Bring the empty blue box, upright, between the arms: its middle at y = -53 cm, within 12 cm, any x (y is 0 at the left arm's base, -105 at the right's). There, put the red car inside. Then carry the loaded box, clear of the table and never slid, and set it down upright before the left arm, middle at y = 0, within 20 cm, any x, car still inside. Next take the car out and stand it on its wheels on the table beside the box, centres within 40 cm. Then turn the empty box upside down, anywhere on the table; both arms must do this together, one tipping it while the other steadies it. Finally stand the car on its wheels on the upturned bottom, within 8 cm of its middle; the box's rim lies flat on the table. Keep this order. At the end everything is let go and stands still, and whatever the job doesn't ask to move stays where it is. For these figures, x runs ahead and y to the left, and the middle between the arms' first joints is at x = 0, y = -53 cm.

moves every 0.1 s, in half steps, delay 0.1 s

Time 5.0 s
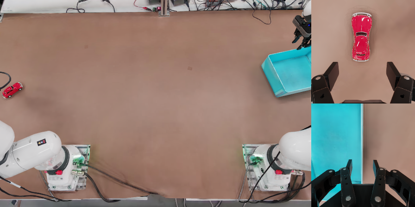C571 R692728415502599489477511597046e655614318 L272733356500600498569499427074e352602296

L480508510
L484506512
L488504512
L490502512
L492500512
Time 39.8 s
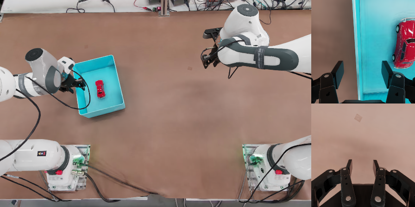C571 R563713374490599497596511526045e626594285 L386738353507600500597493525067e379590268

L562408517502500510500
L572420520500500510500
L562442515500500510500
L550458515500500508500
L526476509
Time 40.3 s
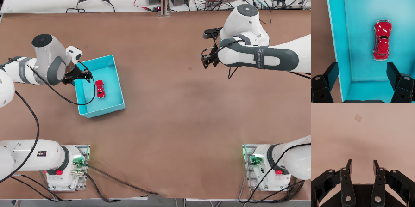C571 R563713374490599497596511526045e626594285 L397723356502600500597498524075e382590258

L510488504
L500494502
L496496500
L496496500
L496496500
L498496502
L498496502
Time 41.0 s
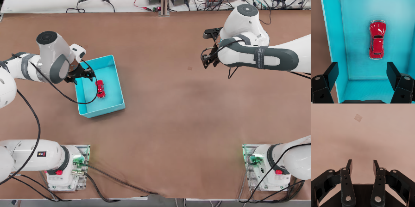C571 R563713374490599497596511526045e626594285 L400721357500600500597500524075e382590258

L498496502
L496496502
L496498500
hold
hold
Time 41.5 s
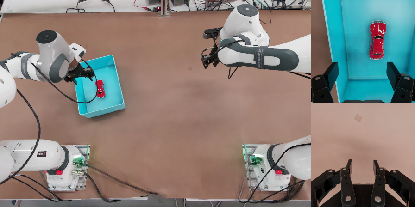C571 R563713374490599497596511526045e626594285 L400720357500600500597500525075e382590258

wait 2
L502506500
L506514502
L512532506
L520550512
L528576519
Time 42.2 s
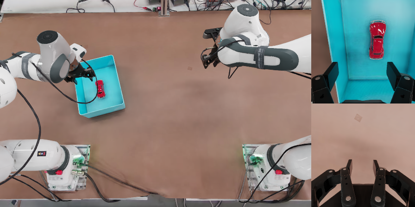C571 R563713374490599497596511526045e626594285 L401721357499600500597501524075e383590259

L533598523
L535610525
L537616525
L533614525
L531608525496500494500
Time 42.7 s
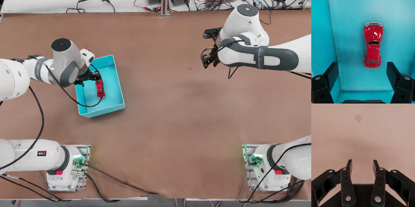C571 R563713374490599497596511526045e626594285 L405735360498600501597502524075e383591273

L525602523498500494500
L520596518
L514584514
L508574510
L506558510
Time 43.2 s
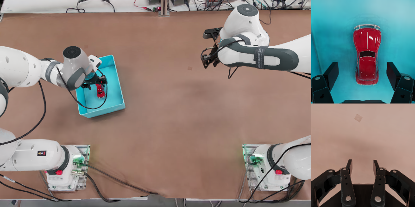C571 R563713374490599497596511526045e626594285 L408750361499600500597501523075e382595290

L506546508
L508532506
L508524506
L508518504
L508518504
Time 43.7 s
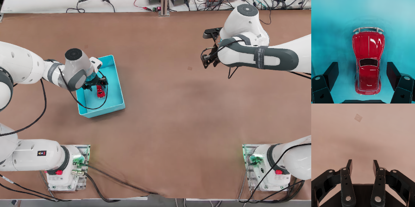C571 R563713374490599497596511526045e626594285 L408754362499600500597501524075e382597295

L508518502500498498460
L508518502500498498460
L508516502500500498460
L506514502500500498460
L500510498498500500461
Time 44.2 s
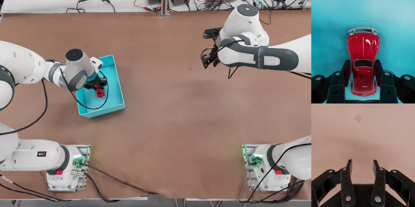C571 R563713375490599497596511526045e626594285 L409755363500600501597500524039e382598296

L500510496498500500461
L500498494498500500461
L500484494
L500452494
L500420494
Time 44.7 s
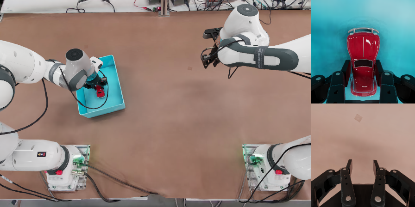C571 R563713375490599497596511526045e626594285 L409755363500600501597500524040e382598297

L500386492
L498358492
L492346492
L488346490
L488374486
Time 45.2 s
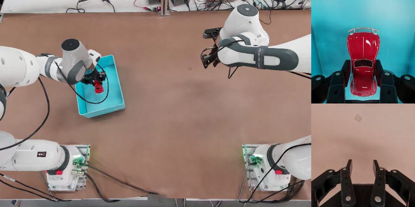C571 R563713375490599497596511526045e626594285 L410740364500600499597500526040e383593284

L492400484
L496436484
L500462484
L502476484
L502482484
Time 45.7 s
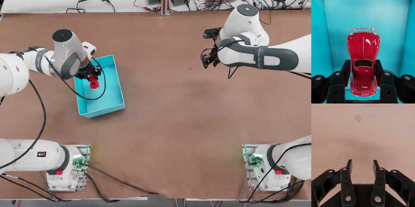C571 R563713375490599497596511526045e626594285 L408727365499600501597501526040e383591272

L502482484
L498480488
L494482492
L492486494
L492494496
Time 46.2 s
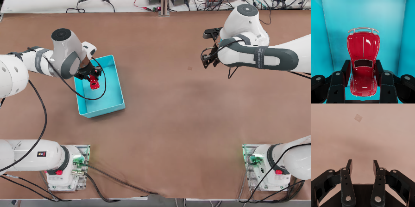C571 R563713375490599497596511526045e626594285 L410726363500600499597500524040e383591270

L494500496
L498506496
L500506498
L502504502
L504502504
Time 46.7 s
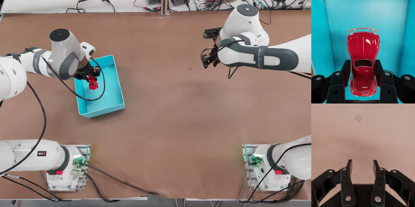C571 R563713375490599497596511526045e626594285 L408725362500600500597500524040e383590267

L504502504
L504502504
L504502504
L502502504
L502502504
L502502504
L502502502
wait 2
L498502508500504500490
L496502516500506500490
L487502534498516500490
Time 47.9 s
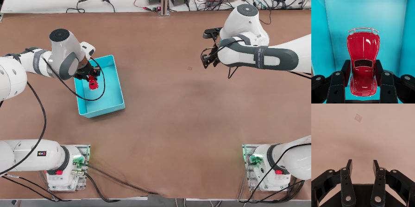C571 R563713375490599497596511526045e626594285 L409724363500600500597500523040e383590268

L479502550498524500490
L466502573498532500490
L458504589498538502490
L454506599498542502490
L454508601498544504490
